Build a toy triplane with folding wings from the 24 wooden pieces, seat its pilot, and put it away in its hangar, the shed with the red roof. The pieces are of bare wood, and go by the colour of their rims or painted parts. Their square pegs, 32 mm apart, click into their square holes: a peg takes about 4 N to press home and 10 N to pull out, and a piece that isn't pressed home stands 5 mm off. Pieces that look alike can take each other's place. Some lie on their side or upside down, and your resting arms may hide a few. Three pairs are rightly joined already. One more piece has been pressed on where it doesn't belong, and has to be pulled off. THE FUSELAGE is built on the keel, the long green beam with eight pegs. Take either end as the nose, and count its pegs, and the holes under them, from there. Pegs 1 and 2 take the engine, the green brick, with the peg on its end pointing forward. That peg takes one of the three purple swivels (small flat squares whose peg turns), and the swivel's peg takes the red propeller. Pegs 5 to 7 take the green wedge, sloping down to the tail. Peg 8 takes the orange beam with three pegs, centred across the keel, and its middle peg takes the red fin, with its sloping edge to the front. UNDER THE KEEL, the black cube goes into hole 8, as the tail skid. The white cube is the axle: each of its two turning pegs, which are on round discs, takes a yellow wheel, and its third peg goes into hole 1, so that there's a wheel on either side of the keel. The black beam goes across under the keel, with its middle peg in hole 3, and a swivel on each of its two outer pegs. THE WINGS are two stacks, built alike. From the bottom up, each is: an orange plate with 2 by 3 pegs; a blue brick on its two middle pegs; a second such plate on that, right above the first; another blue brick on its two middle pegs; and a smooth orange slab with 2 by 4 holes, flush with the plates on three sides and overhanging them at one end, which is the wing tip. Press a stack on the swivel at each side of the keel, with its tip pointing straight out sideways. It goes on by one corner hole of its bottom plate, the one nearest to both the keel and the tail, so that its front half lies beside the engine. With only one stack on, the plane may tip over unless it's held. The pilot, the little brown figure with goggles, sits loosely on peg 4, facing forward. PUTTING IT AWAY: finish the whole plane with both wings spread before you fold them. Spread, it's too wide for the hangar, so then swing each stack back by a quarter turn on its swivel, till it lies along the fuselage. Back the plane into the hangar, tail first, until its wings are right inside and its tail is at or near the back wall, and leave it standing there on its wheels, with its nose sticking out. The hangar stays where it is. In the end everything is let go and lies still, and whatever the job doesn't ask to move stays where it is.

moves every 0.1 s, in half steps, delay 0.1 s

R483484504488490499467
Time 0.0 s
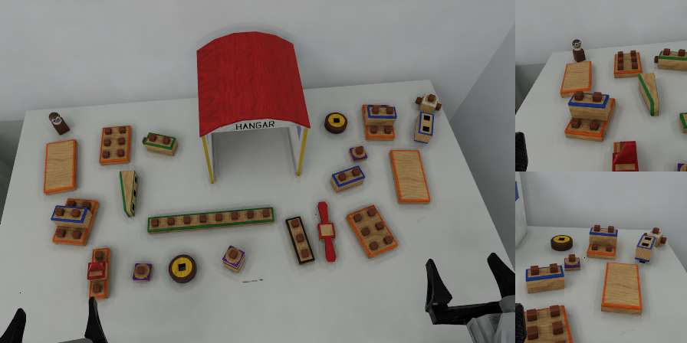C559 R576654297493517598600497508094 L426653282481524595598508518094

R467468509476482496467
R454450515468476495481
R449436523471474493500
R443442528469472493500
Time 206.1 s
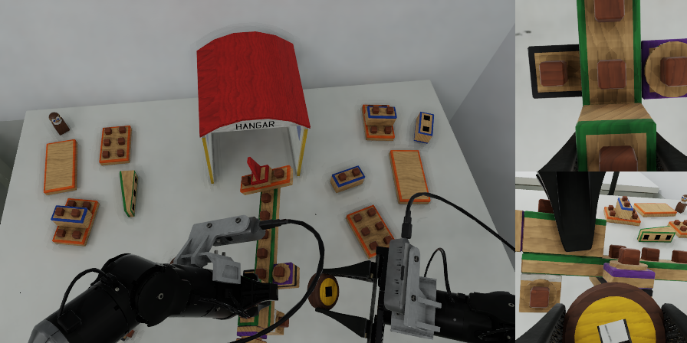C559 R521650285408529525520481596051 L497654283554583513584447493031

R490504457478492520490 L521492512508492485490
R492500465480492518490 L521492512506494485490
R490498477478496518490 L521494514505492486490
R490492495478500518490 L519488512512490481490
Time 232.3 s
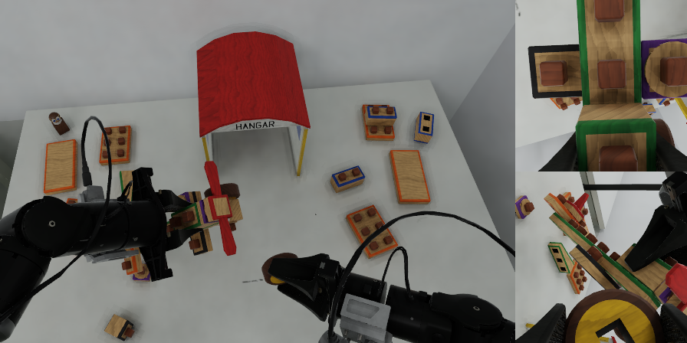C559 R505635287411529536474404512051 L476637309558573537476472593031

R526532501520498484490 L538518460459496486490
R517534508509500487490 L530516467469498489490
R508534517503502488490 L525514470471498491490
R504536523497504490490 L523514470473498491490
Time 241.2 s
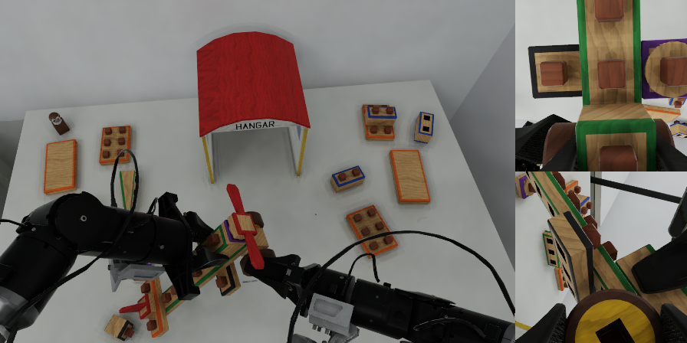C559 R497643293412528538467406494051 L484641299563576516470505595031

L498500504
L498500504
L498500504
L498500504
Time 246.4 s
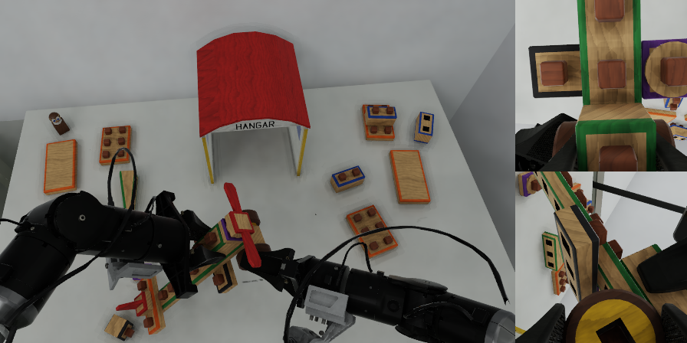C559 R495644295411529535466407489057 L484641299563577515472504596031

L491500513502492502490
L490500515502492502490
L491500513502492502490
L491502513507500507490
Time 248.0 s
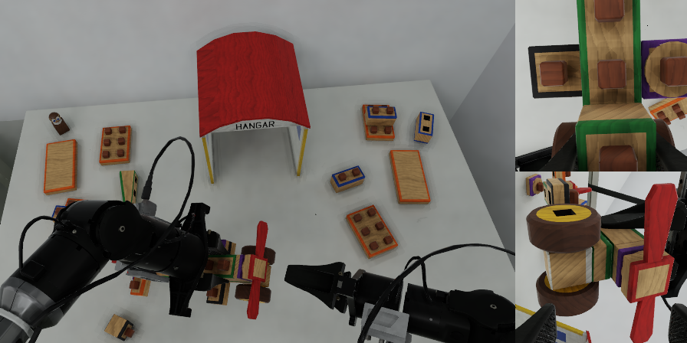C559 R510638288410527533467406487062 L486648293549587506517483597031

R505508509498506498500 L492530503524542525490
R505508511498508498500 L490534503521542526490
R505510511498508498500 L488536503521542526490
R505508513498508498500 L486538501521542526490
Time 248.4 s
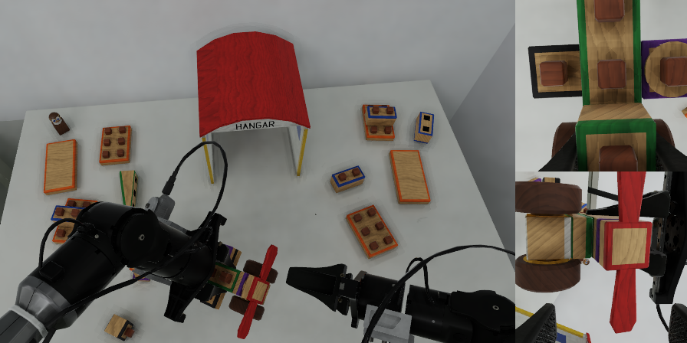C559 R511638287410527533467406488062 L486651291541591504540478589031

R503506510 L484540500519544526490
R501504506 L482542500519544526490
L480542502519546526490
L478542502517546528490
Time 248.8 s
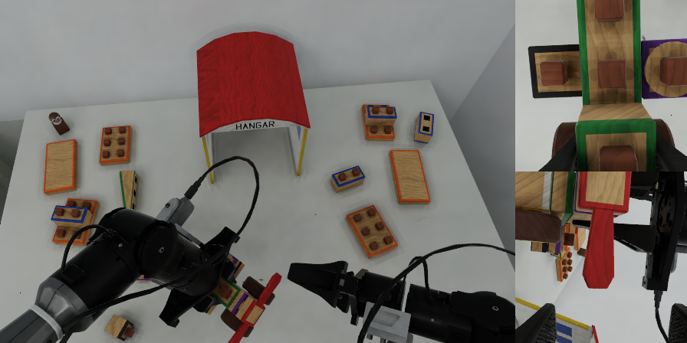C559 R511638289411528536466407489062 L485656287532595501561479576031

L478542502517546528490
L476544501517546528490
L474544499515548528490
L474544501515548528490
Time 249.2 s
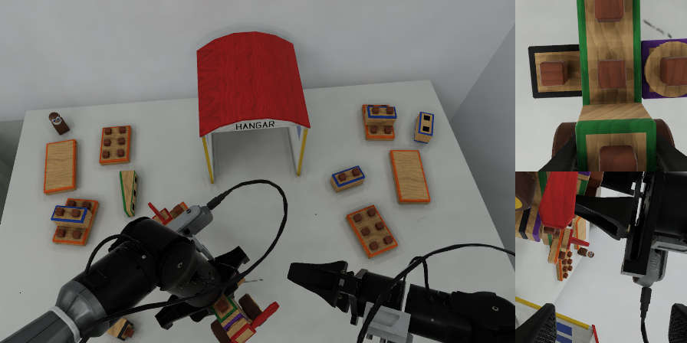C559 R511638289411528536466407489062 L483662284522598498579484559031

L472544501513550528490
L470546503513548528490
L470546503511548527490
L471548505510540523490
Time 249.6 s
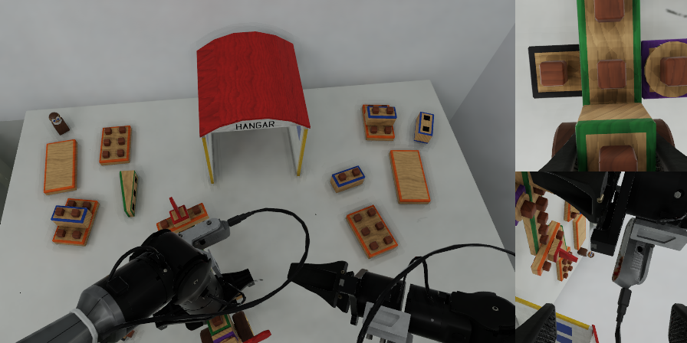C559 R511638289411528536466407489062 L481668281511599497592491539031

L475544509510532519490
L477540512510524515490
L478536514509520513490
L480526516509516513490
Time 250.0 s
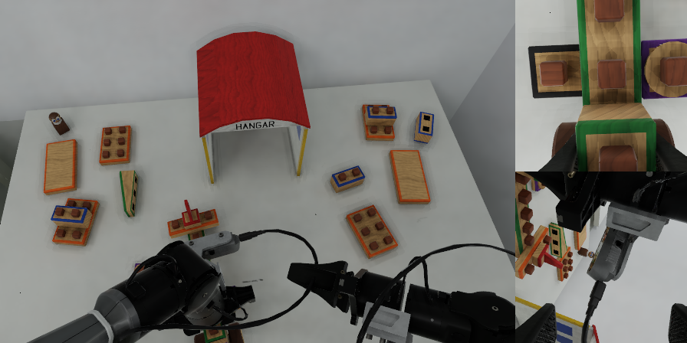C559 R511639289411528536466407489062 L479674279505600496596496527031

L482524516509514511490
L484522516509512509490
L484522516507510509490
L482520516507510509490
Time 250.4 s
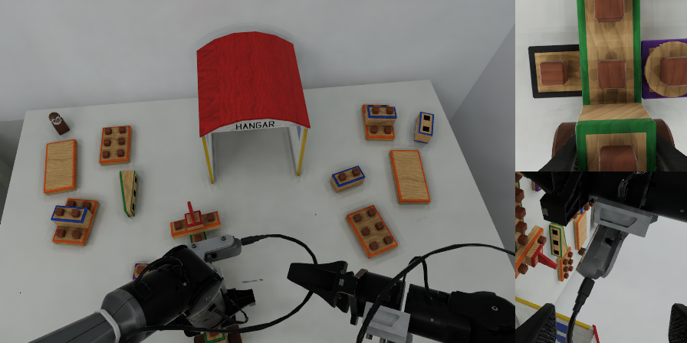C559 R511639289411528536466407489062 L479677280504600497597497525031

L482520514507510509490
L482518514507510509490
L482518516507510509490
L482514516507510509490
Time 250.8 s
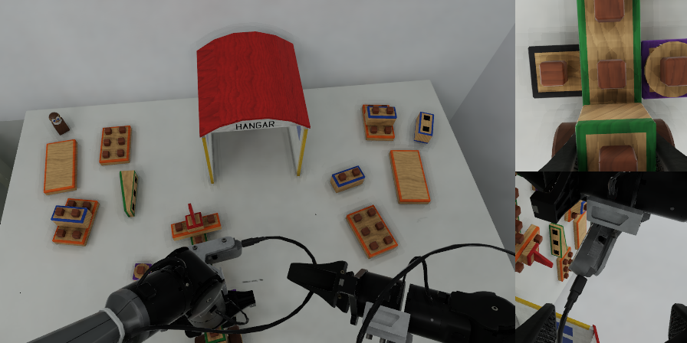C559 R511639289411528536466407489062 L479678280504600496597497525031

L482512514507510509490
L480512514507510509490
L480510514507510509490
L480510514507510509490
L480510514507510509490
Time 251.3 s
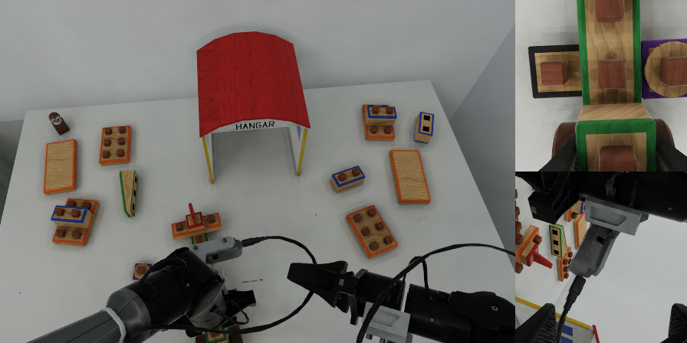C559 R511639289411528536466407489062 L479679280504600497597497525031

L485508512505510509490
L489504509504506504490
L493502505
L498500504
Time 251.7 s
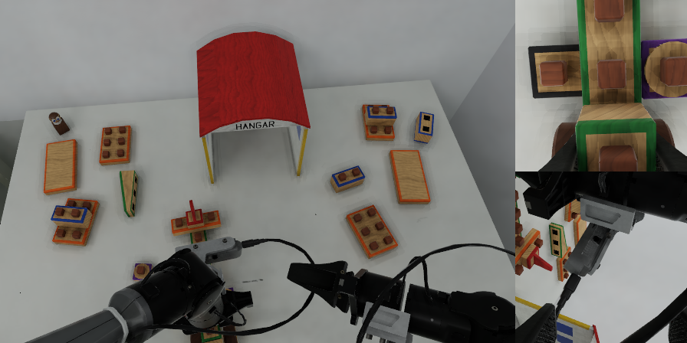C559 R511639289411528536466407489062 L477680281500600499598500521031

hold
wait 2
R508494521492512503500 L500498500500500500531
R518488542485526508500 L500498500500500500531
R526484559479536512500 L500498500500500500525
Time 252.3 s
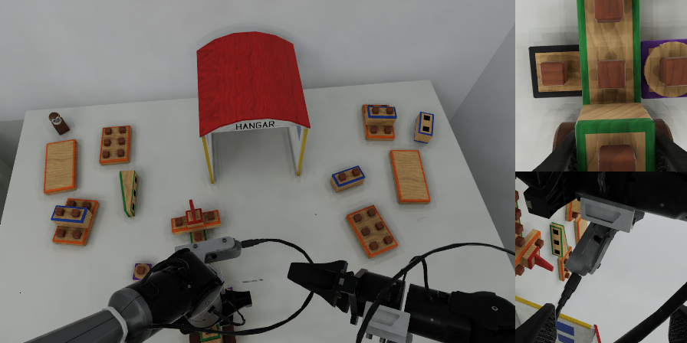C559 R512639290412529537466406492062 L477680281500600499598500520045

R533478570476542516500 L500498500500500500506
R537474570476542518500 L500472500
R537474566478542518500 L498444502500504500500
R538478560478542520500 L497432506504512500500
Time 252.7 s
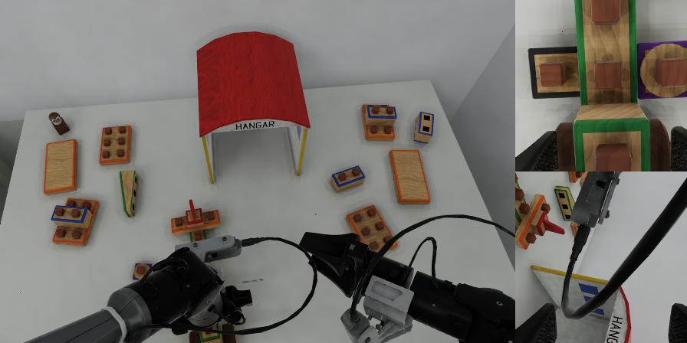C559 R517638299419529551473404511062 L477678282501600500598499520060

R540480557476540520500 L493436507506520501500
R543480553476540520500 L491452513510530501500
R543480549478538520500 L488462517512538501500
R544482545478536520500 L486472521514542503500
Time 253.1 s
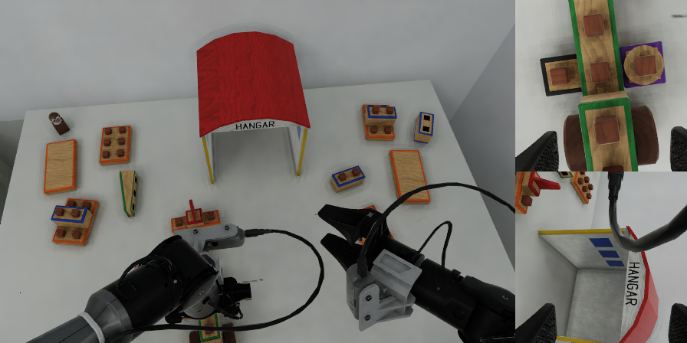C559 R523638307430531564486406531062 L477669284502600504600498508060

R544484543478536520500 L484476522515544506500
R542484537478536522500 L482478522515546508500
R543486535480536520500 L482480522515546510500
R543488531478534522500 L480482520513546509500
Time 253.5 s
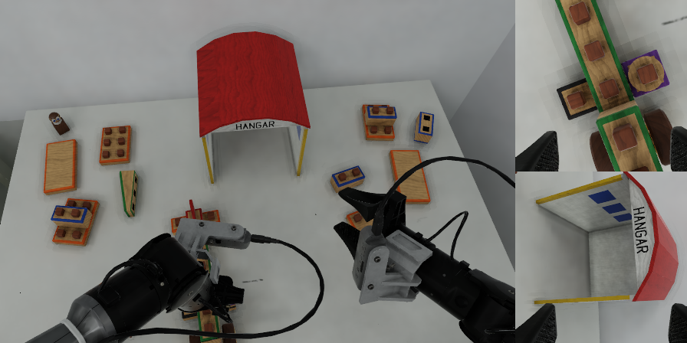C559 R530638313442536573504411546062 L474665287501599511599501484060

R543490527478534522500 L478486518513546511500
R542490522478532522500 L476488516511548513500
R542490521480532522500 L474492513511548513500
R539492516480532522500 L473496511508546515500
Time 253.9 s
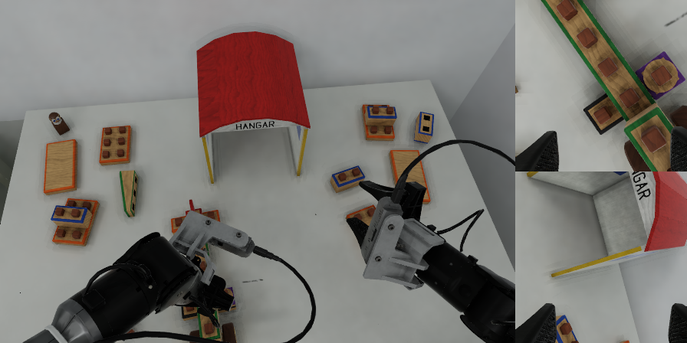C559 R538641317453542578524421557062 L471662290500598518591508459060

R537492514480530522500 L473500509508546517500
R535490510479530524500 L471502507508546519500
R533490508479530524500 L471504505506546519500
R530492505482528522500 L469508505504546519500
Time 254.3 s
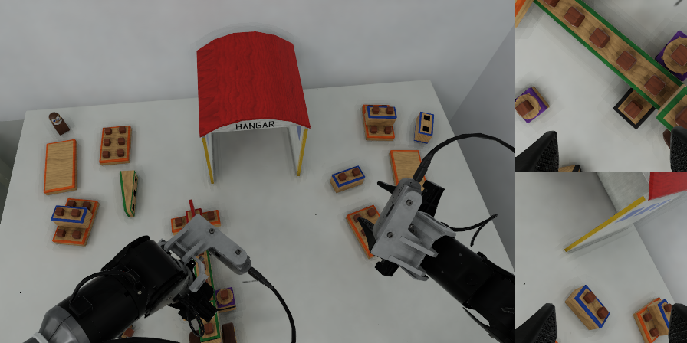C559 R544644318463551578545437563062 L466662291496598521576517438060

R528492503482528522500 L469510505504546519500
R526490501482528522500 L470512503502546520500
R524490499482528522500 L470514501502546520500
R523492496482528522500 L470516499500544522500
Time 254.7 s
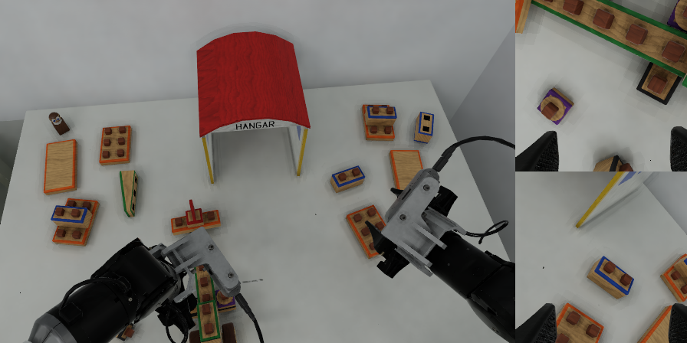C559 R548647316469560574562454563062 L461663291492597523556523421060

R521492494482526522500 L468518497498544522500
R519492492481526524500 L468522495496544522500
R515492490481526524500 L467524492496544522500
R511492487481526524500 L467526490494544521500
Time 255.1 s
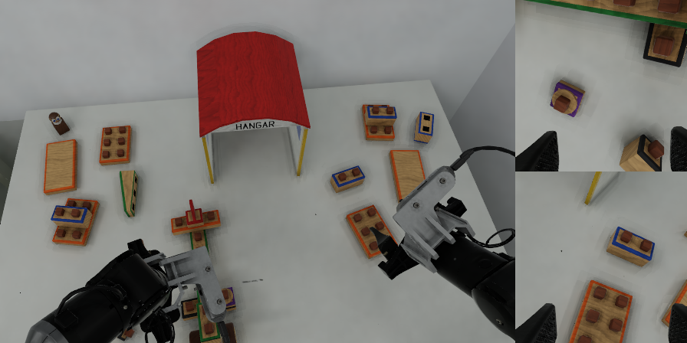C559 R550650313472569567577474558062 L456666290487596523532526409060

R512492485480526522500 L465526488492544523500
R508490483479526524500 L465528486490544523500
R504490480479526524500 L463530484488542523500
R505486490488518515500 L462532482486542523500
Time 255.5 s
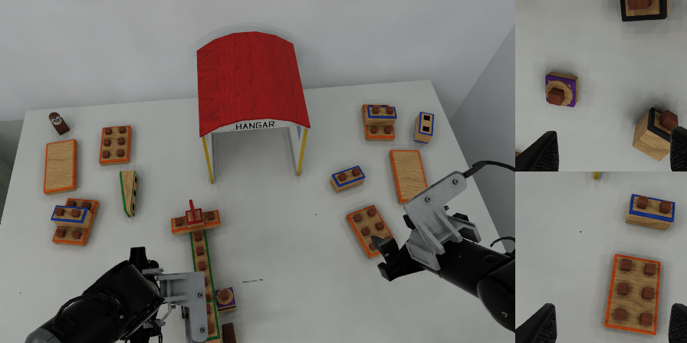C559 R551653308472576558587495549062 L450669287481596522507524403060

R508482501499510506500 L462534480483540524500
R509478509508504501500 L462532478482538522500
R509478511510502499500 L466532476482534520500
R511478511510500497500 L470528479484528518500
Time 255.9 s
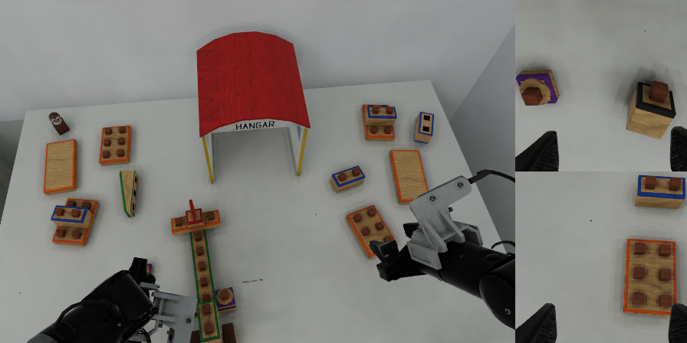C559 R550653306471578555590503543062 L445673284476595519483515403060

R511478513510500497500 L474526481484522516500
R509482511508500497500 L478524484486516515500
R505490507506500497500 L480522482487514513500
R504494504 L480522482487512513500
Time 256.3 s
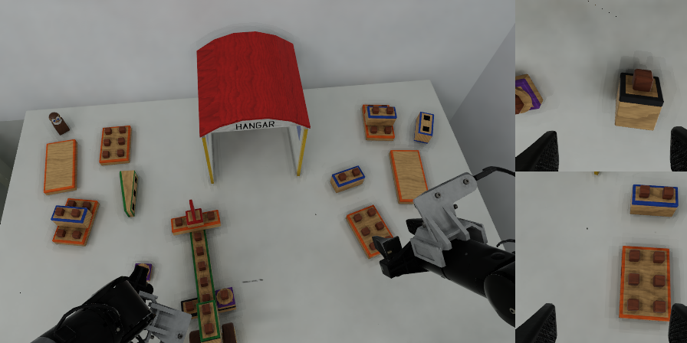C559 R551651307471577557590502543062 L442675283473595518471509405060

L480522482487512513500
L480522482487512513500
L482520484487510511500
L485516488489506509500
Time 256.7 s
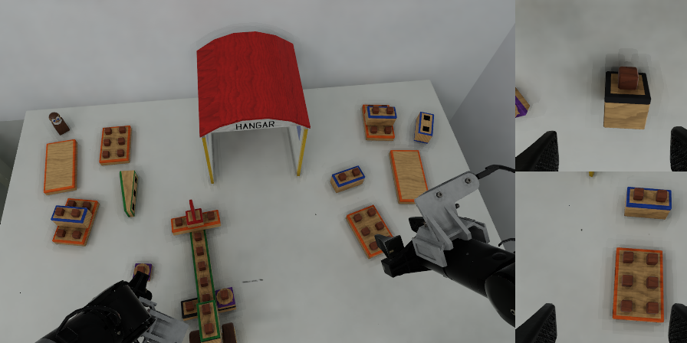C559 R552651308472577558590500543062 L440677281471594516465505406060

L487514489491502507500
L489512489493500507500
L489512489493500507500
L489512491493500507500
